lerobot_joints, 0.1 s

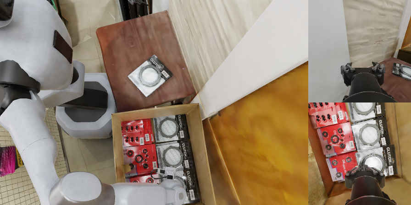R joints -129 -42 47 69 39 -1 -51, 471 -538 -80, 0 -8 -100, 100 -8 0, 11. L joints 101 -61 -72 -134 -41 34 21, 418 331 154, 92 -26 -30, -27 -96 1, 90. Camera 422 -354 976, 0 22 -98, 100 -2 0
{"right_j1.pos": -129.1, "right_j2.pos": -41.8, "right_j3.pos": 46.6, "right_j4.pos": 68.7, "right_j5.pos": 38.7, "right_j6.pos": -0.9, "right_j7.pos": -51.0, "right_grip.pos": 12, "left_j1.pos": 100.6, "left_j2.pos": -60.9, "left_j3.pos": -71.9, "left_j4.pos": -134.5, "left_j5.pos": -40.6, "left_j6.pos": 34.2, "left_j7.pos": 20.6, "left_grip.pos": 100}

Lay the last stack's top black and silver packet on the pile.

{"right_j1.pos": -125.3, "right_j2.pos": -41.5, "right_j3.pos": 45.9, "right_j4.pos": 72.1, "right_j5.pos": 38.3, "right_j6.pos": -2.8, "right_j7.pos": -52.0, "right_grip.pos": 0, "left_j1.pos": 100.6, "left_j2.pos": -60.9, "left_j3.pos": -71.9, "left_j4.pos": -134.5, "left_j5.pos": -40.6, "left_j6.pos": 34.2, "left_j7.pos": 20.6, "left_grip.pos": 100}
